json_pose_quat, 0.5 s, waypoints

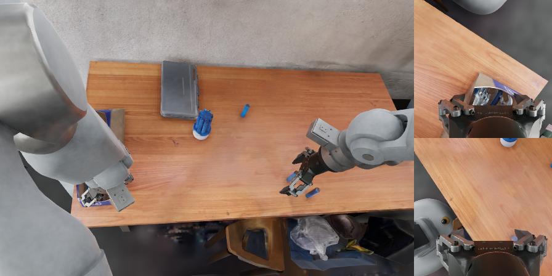R 387 -158 163, 9 15 -98, 83 -56 -1, 98. L 398 329 26, 8 11 -99, -54 84 5, 95. Camera 150 196 859, 45 -18 -87, -8 -98 16
{"right": {"position": [0.387, -0.158, 0.163], "rotation": [0.046, -0.879, -0.468, -0.075], "gripper": 0.098}, "left": {"position": [0.398, 0.329, 0.026], "rotation": [0.056, -0.279, 0.958, 0.044], "gripper": 0.095}}

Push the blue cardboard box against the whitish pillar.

{"right": {"position": [0.387, -0.159, 0.163], "gripper": 0.099}, "left": {"position": [0.431, 0.323, 0.039], "rotation": [0.067, -0.267, 0.960, 0.038], "gripper": 0.094}}
